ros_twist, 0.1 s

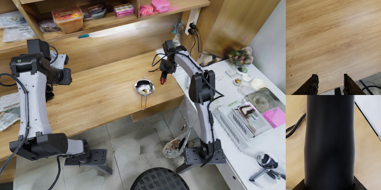R 521 -140 86, 32 9 -94, -25 -95 -18, 34. L 277 356 306, 46 1 -89, 1 -100 0, 30. Camera -162 17 857, 54 -1 -84, -1 -100 0

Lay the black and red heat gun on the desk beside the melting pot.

right_twist: {linear: {x: -0.132, y: 0.226, z: -0.005}, angular: {x: 0.02, y: 0.06, z: 0.33}}
right_gripper: {position: 0.000}
left_twist: {linear: {x: 0.000, y: 0.000, z: 0.000}, angular: {x: 0.00, y: 0.00, z: 0.00}}
left_gripper: {position: 0.030}
